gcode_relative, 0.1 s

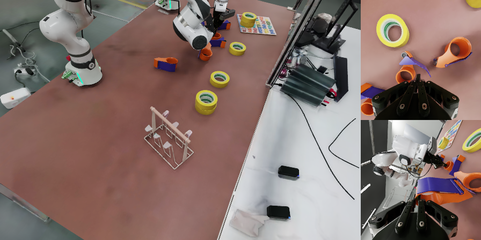R 429 -50 281, -44 87 -21, 41 -1 -91, 10. L 503 217 106, 0 -1 -100, -43 -91 1, 1. Camera 851 -1134 873, -22 55 -80, 89 45 6

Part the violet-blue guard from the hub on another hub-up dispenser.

T1 G91 G1 X0.0 Y0.0 Z0.0 A0.0 B0.0 C0.0 S0.4
T2 G91 G1 X0.0 Y0.0 Z0.0 A0.0 B0.0 C0.0 S0.3
